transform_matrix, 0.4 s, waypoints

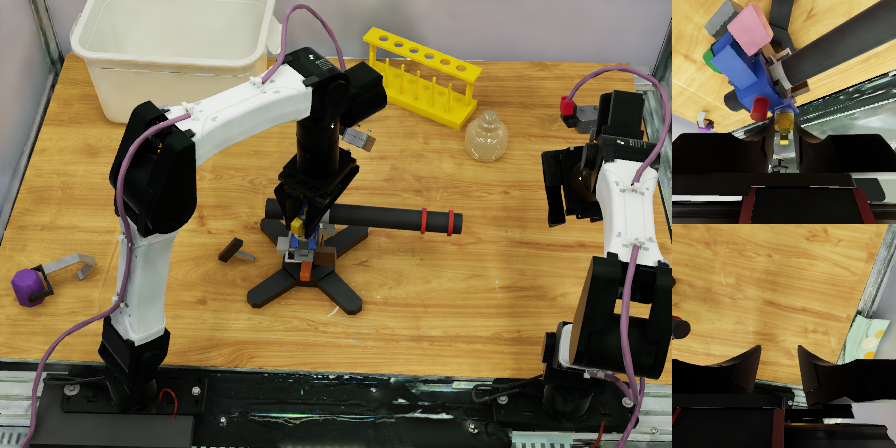R 239 -325 157, 56 9 -82, 17 -99 1, 55. L 199 70 172, 0 2 -100, -52 -85 -2, 27. Camera -668 0 1199, 64 2 -77, 3 -100 0
right matrix: 0.809 0.170 0.563 0.239 0.143 -0.985 0.092 -0.325 0.570 0.006 -0.822 0.157; gripper: 0.055
left matrix: 0.855 -0.519 0.003 0.199 -0.519 -0.855 0.020 0.070 -0.008 -0.019 -1.000 0.172; gripper: 0.027

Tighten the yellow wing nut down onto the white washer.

right matrix: 0.809 0.170 0.562 0.239 0.143 -0.985 0.093 -0.325 0.569 0.005 -0.822 0.157; gripper: 0.056
left matrix: 0.624 -0.782 -0.003 0.200 -0.782 -0.624 0.000 0.067 -0.002 0.003 -1.000 0.171; gripper: 0.000
